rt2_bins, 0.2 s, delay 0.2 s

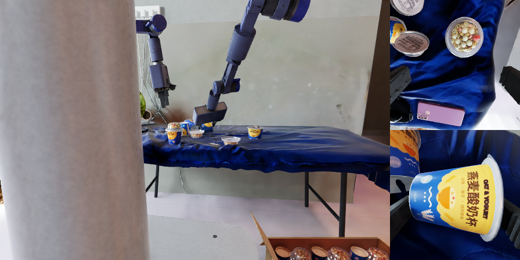R 643 -66 39, 70 23 -67, 45 -88 17, 71. L 422 76 165, 5 -14 -99, -99 -15 -3, 81. Camera -411 -202 217, 97 18 -18, 18 -98 0

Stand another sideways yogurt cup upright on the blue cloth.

0 128 128 128 128 128 128 71 128 128 128 128 128 128 0
